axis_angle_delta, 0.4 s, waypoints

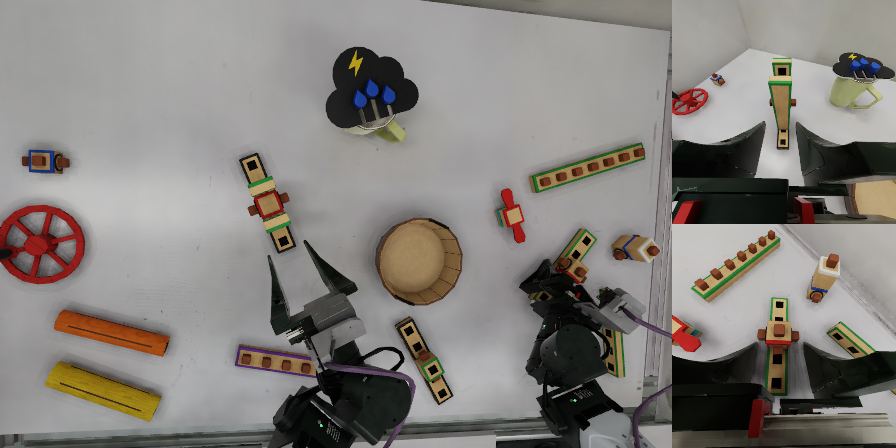R 333 -317 25, 74 -56 -37, -57 -82 9, 73. L 374 171 135, 89 43 -12, 43 -90 -3, 46. Camera 449 208 702, -5 -17 -98, 4 -99 16

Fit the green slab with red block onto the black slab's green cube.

right position: -0.8 4.0 9.5; rotation: 0.62 0.78 -0.11 7.4; gripper: 5.6
left position: 0.0 0.0 0.0; rotation: 0.61 0.71 -0.34 0.1; gripper: 4.7
